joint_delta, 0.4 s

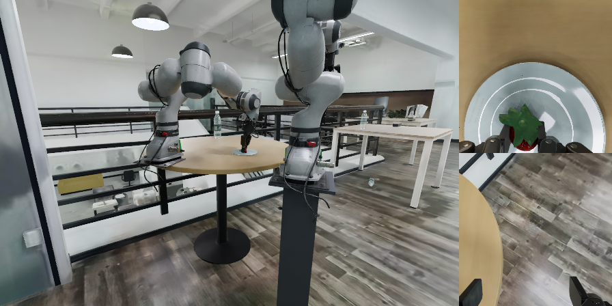R joints -1 -64 -9 -163 -7 126 -5, 346 -401 380, 46 0 -89, 1 -100 1, 89. L joints 47 -75 -102 -132 -78 101 -96, 266 4 23, -12 15 -98, 99 2 -12, 31. Camera -931 -408 300, 90 38 -23, 39 -92 0

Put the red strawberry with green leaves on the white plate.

L488510545498534474495557
